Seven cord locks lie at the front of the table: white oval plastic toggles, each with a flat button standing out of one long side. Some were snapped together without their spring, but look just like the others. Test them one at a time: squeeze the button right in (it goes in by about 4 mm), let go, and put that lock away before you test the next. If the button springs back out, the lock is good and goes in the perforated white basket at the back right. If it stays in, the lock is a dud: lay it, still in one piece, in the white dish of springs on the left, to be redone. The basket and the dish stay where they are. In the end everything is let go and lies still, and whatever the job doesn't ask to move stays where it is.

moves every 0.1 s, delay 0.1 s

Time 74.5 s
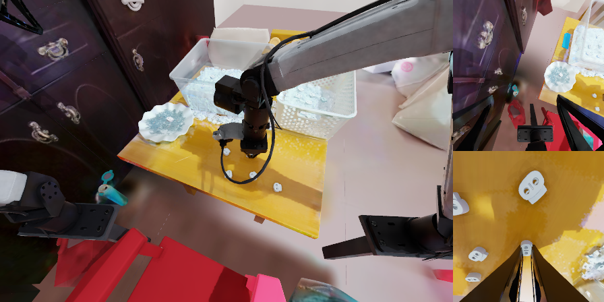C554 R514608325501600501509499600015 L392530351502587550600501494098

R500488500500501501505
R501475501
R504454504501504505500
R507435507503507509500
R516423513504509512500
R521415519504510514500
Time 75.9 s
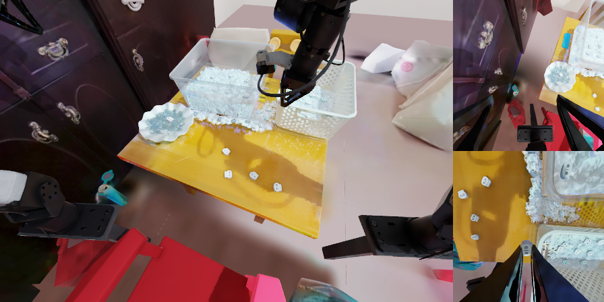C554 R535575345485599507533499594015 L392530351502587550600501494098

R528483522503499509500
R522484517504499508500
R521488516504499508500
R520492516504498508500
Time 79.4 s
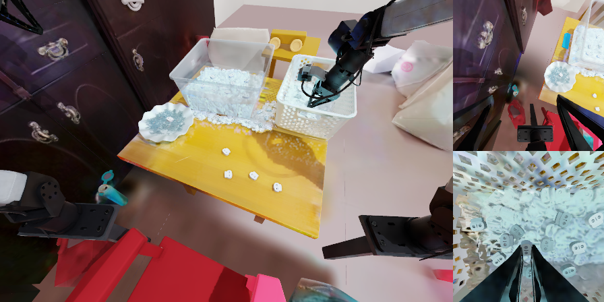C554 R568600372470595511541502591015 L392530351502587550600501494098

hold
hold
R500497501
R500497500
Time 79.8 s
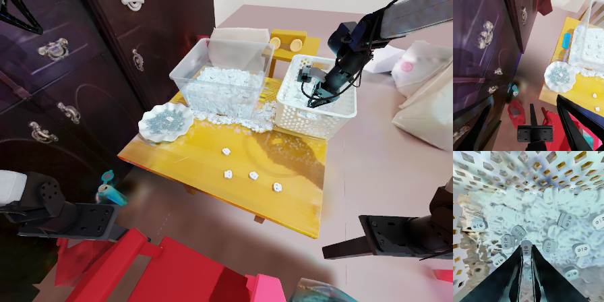C554 R568601371469595511539502592015 L392530351502587550600501494098

R501498500
R501498500
R501497500
R500497500
R500497500
R500497500
R500497500
R500497500
R500497500
R500497501
R500497501
R500497501
R500497501501501500515
R500497501501501500515
R500497501501501500510
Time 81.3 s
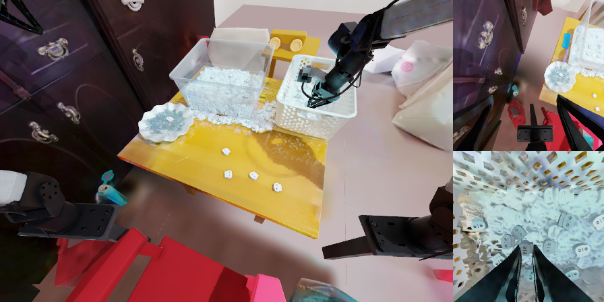C554 R568601371469594511539502592024 L392530351502587550600501494098

R500497501
R500497501
R500497501
R500484500500502500500
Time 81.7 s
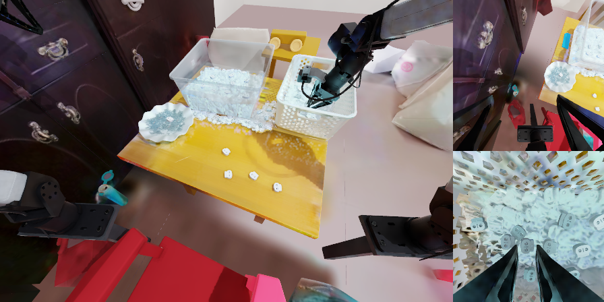C554 R568601371469594511539502592029 L392530351502587550600501494098

R499472499
R496453493497509499500
R492438488495515498500
R487435475492520497519
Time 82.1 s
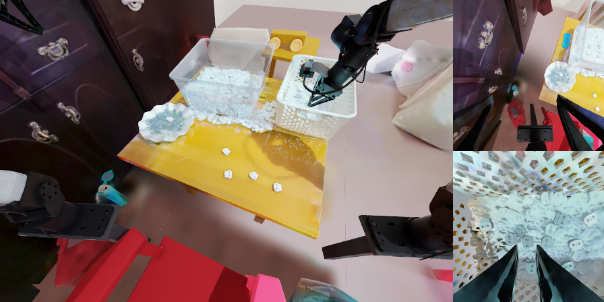C554 R568594371469594512544503590029 L392530351502587550600501494098

R482440462489522495519
R482457454487522495510
R485470454488522494500
R489479459489521494500
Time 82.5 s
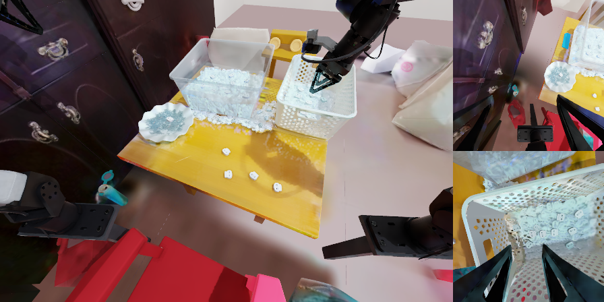C554 R561576362472595512559507581047 L392530351502587550600501494098

R489484459490521494500
R488489458490521493500
R488492458491520493500
R487495458492520493500
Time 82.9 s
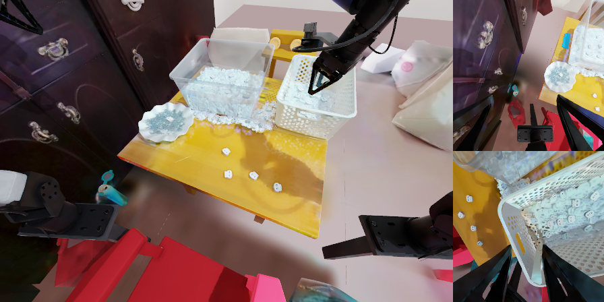C554 R554570350477597508572512569047 L392530351502587550600501494098

R487497458493521493500
R487498460494521493500
R487501461495521493500
R487503462495522493500
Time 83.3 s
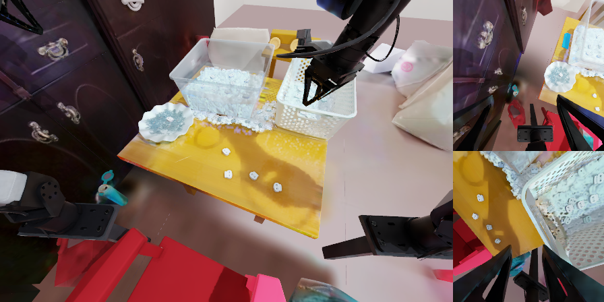C554 R548569337481598504582513555047 L392530351502587550600501494098

R488505463496521493500
R487508464496522493500
R487510464497522493500
R488511467498522493500
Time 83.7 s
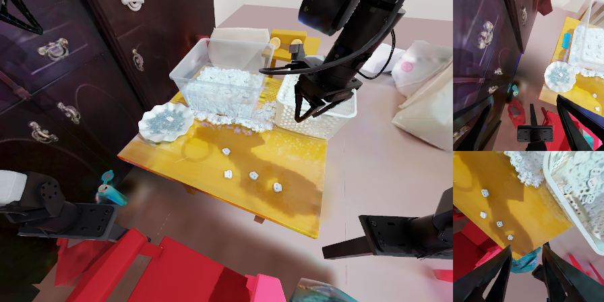C554 R541571324486599501591512540047 L392530351502587550600501494098

R488515469499522494500
R487517471499522494500
R486518474500521494500
R485522477501521494500
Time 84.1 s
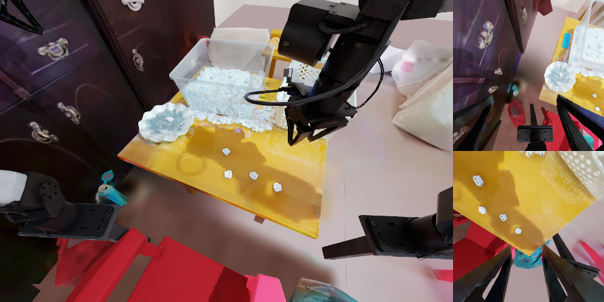C554 R536576311492600497597508524047 L392530351502587550600501494098

R486529479501522494500
R488534480501521493500
R490537486501519493500
R491535492502517494500
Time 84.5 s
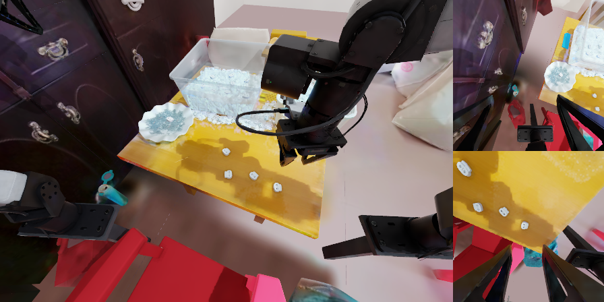C554 R532583301496600496600505507047 L392530351502587550600501494098

R493531497502514495500
R495526499503511495500
R496519501503508496500
R498518502503505496500
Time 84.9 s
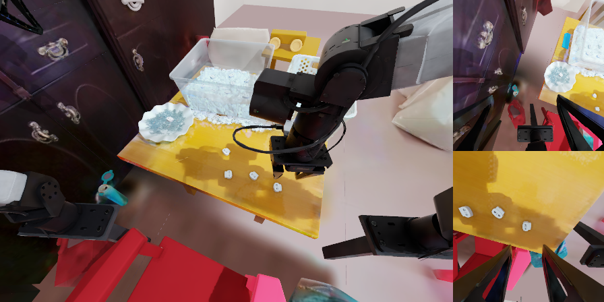C554 R530590298498600495600502494047 L392530351502587550600501494098

R500517503503503496500
R502518503503501496500
R502518502503500495500
R502517502503500495500
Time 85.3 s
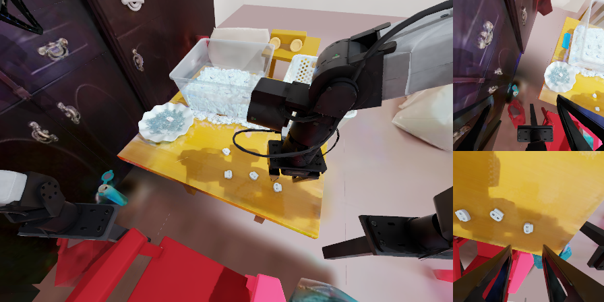C554 R529594297497600495599502490047 L392530351502587550600501494098

R501517502503500495500
R503516503503500495500
R503513503503500495500
R503510503503500496500
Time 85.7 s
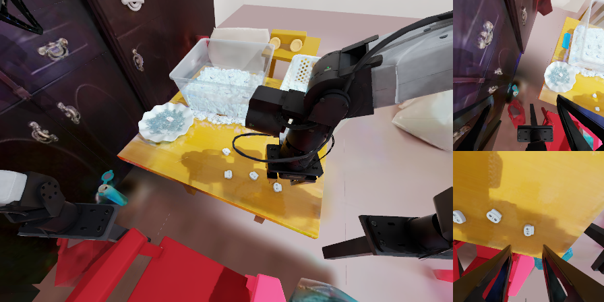C554 R529596297497600495599502490047 L392530351502587550600501494098

R504509503503500495500
R505508503503499495500
R505508503503499495500
R505508503503499495500
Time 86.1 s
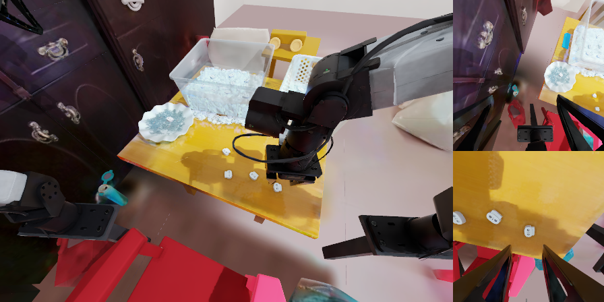C554 R528597297497600495599503489047 L392530351502587550600501494098

R505508503503499495500
R505507503503499495500
R505507503503499495500
R504507502502499495500
R504506502502499496500
R504506501502499496500
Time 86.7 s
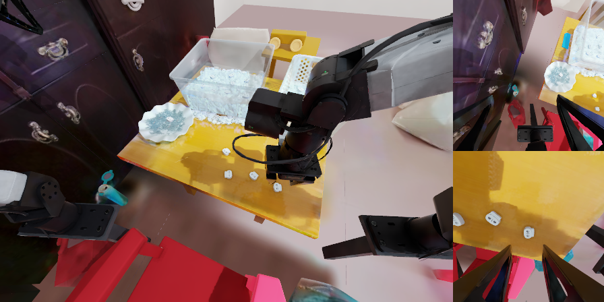C554 R529597298498600496599502489047 L392530351502587550600501494098

R503505501502499496500
R503505501502499496500
R503505502501500497500
R503504502501500497500
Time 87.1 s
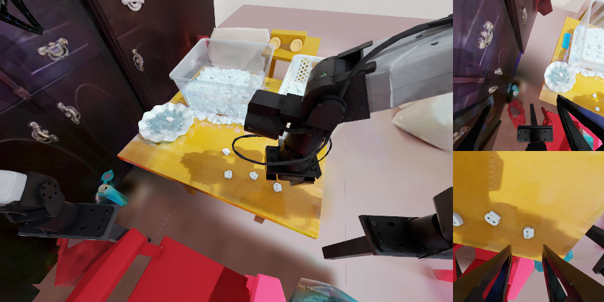C554 R529598297498600496599501490047 L392530351502587550600501494098

R503504502501500497500
R503505502501500497500
R504505502501500497500
R503505502501500497500
R504504502501500496500
R503504502501500497500
R503504502501500497500
R503504502501500497500
R503504502501500497500
R504507502501499497500
R504510503501499497500
R504510503501498497500
R503510503501498498500
R502510502501497499500
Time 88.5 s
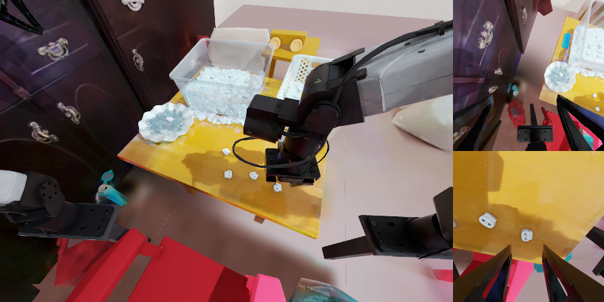C554 R529600297500600496599499490047 L392530351502587550600501494098

R502510502501497499500
R501511502501497499500
R501511503
R501509503
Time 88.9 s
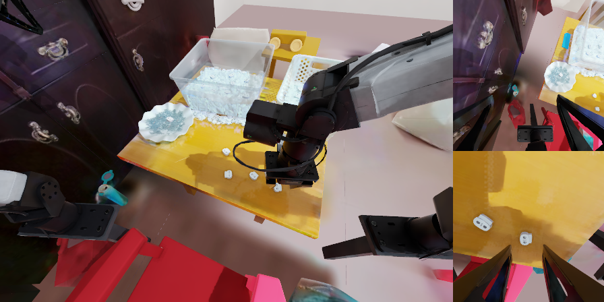C554 R530602297501600496600499491047 L392530351502587550600501494098

R501509502
R500509503
R501508502
R501509502
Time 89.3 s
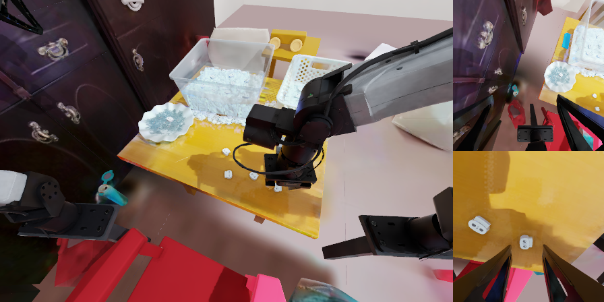C554 R530605297500600496600499491047 L392530351502587550600501494098

R501510502
R501508502
R502509502
R501508502
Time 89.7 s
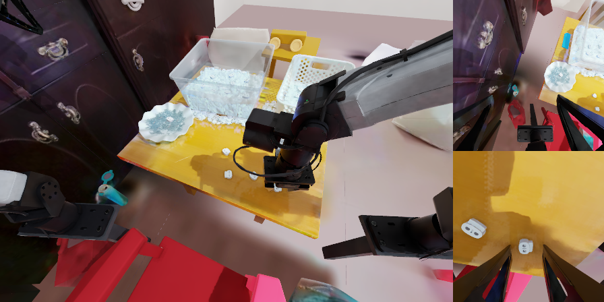C554 R530607297500600496600499491047 L392530351502587550600501494098

R501510502
R501510502
R500500500500500500500
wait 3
R500501500500500500462
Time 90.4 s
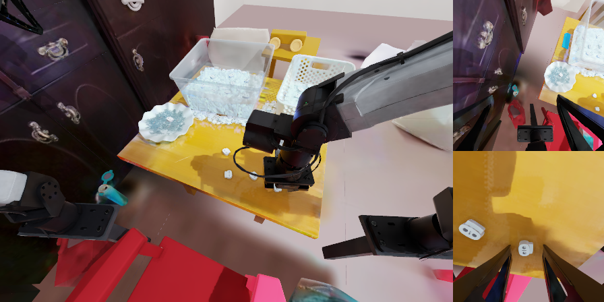C554 R530607297500600496600499491047 L392530351502587550600501494098

R499500500500500500462
R499500500500500500479
R500501500500500500495
R500501500500500500495
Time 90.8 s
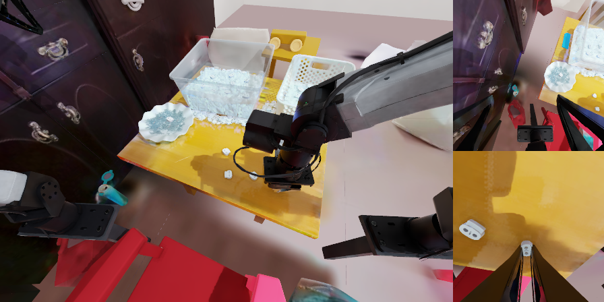C554 R530607297500600496600499491015 L392530351502587550600501494098

R500500500500500500495
R500500500500500500505
hold
R500500500500500500518
R500501500500500500518
R501501500500500499513
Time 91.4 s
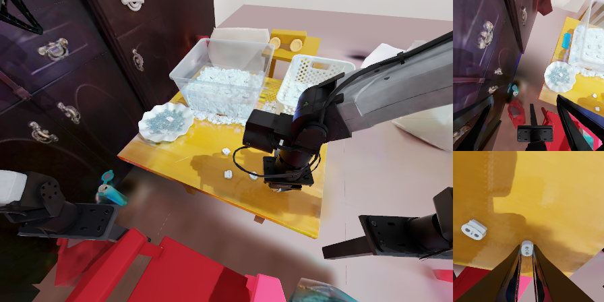C554 R529607298499600497600500491025 L392530351502587550600501494098

R503501499
R503501499
R503501499
R503501500
R503501500
R503501500
R503501499
R503501499
R503501500
R503501500
R503501500
R503501499
R503501499
R503501499
R503501500
R503501500
R503501500
R503501499
R503501499
R503501499
R503501500
R503501500
R503501500
R503501499
R503501499
R503501499
R503501500
R503501500
R503501499500500499478
R502501499500500499478
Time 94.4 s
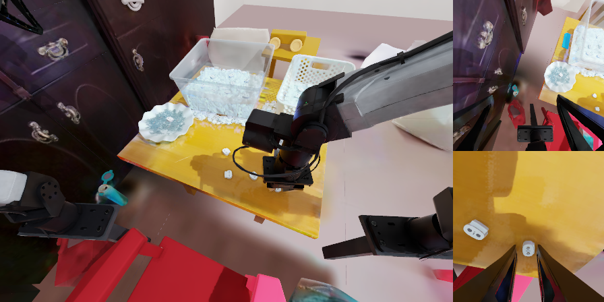C554 R529607298499600497600500491028 L392530351502587550600501494098

R501501500500500499487
R500500500500500500495
R500500500500500500495
R500500500500500500495
R495489503500499501505
R490477506501497502500
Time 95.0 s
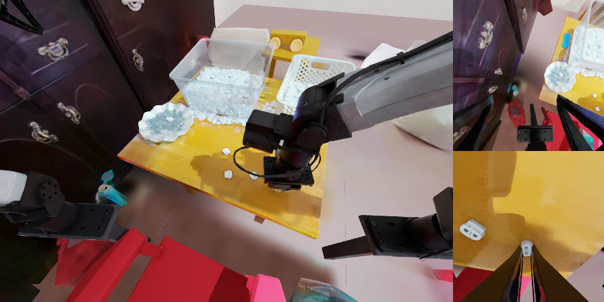C554 R530607298500600497600499491015 L392530351502587550600501494098

R475467515504491506500
R460460524507485511500
R457465528509482512500
R459473528509481511500
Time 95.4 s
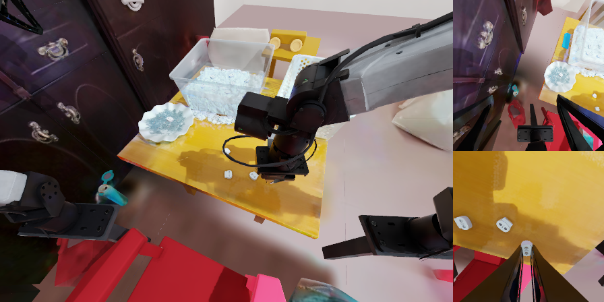C554 R522599302494600500600506498015 L392530351502587550600501494098

R466482524508482509500
R465484524508482509500
R460482527510482511500
R458481527510483512500
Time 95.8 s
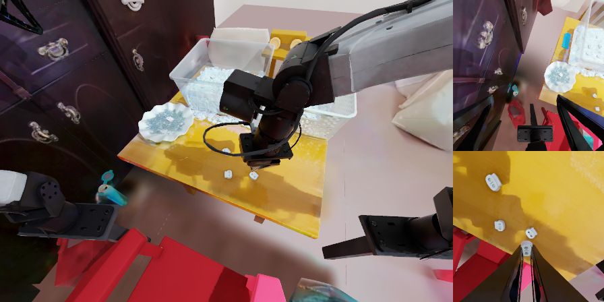C554 R513594308487599504598512514015 L392530351502587550600501494098

R455482529511483512500
R453482530512483513500
R453483529512484513500
R452483530514484513500
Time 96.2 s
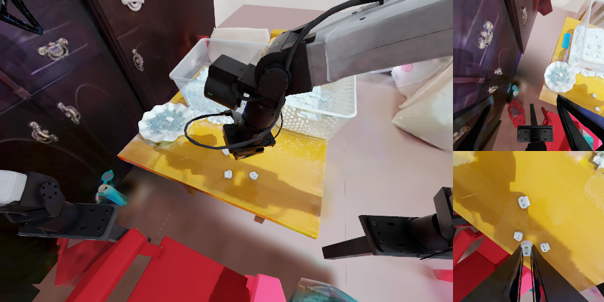C554 R502592315480598509594517529015 L392530351502587550600501494098

R450482531515483513500
R452482531514484513500
R451483532515484513500
R450483533516484513500
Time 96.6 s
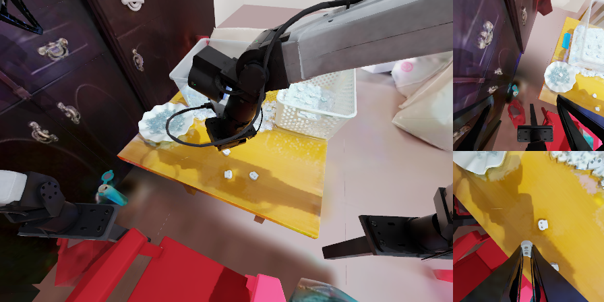C554 R491591321472595514588520544015 L392530351502587550600501494098

R451483532515485513500
R449483532516484514500
R448483533517484514500
R450482532517485514500
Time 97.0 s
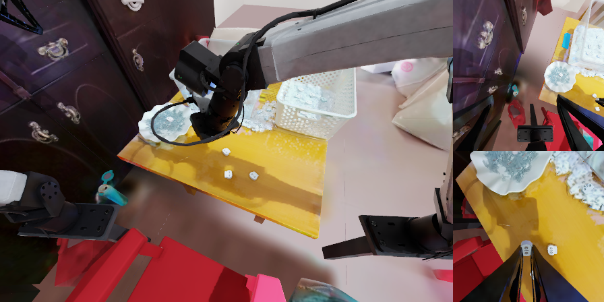C554 R480591329463591520579520557015 L392530351502587550600501494098

R449483532517485513500
R448484532518485513500
R450483531518486513500
R450487532519486513500
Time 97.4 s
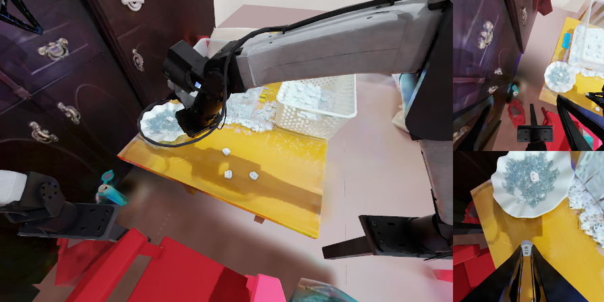C554 R468592336455586525570517570015 L392530351502587550600501494098

R450488532520486513500
R452487532519487513500
R456491529518488513500
R460492527517489512500
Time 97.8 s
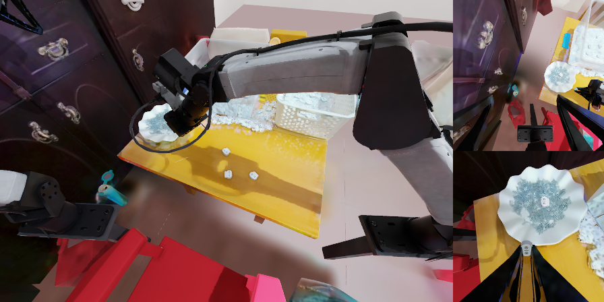C554 R457595343447580529560511579015 L392530351502587550600501494098

R463491524516490512500
R467489521514491511500
R473484517512493511500
R477483514510495510500
